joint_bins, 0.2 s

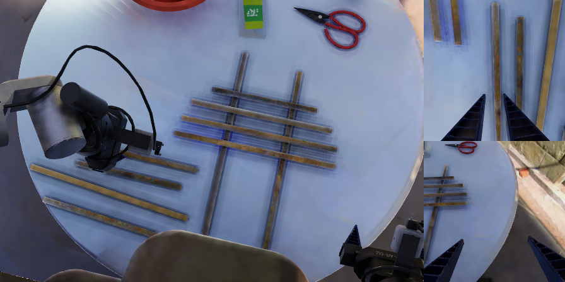R joints 42 -44 3 -145 -8 44 -57, 244 -315 131, 71 0 -71, 1 -100 0, 103. L joints -50 70 -73 -106 72 47 130, 312 206 50, 5 -29 -95, -100 2 -6, 29. Camera 136 -15 1143, 21 5 -98, 21 -98 0

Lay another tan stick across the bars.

128 128 128 128 128 128 128 254 130 130 128 132 136 124 139 74
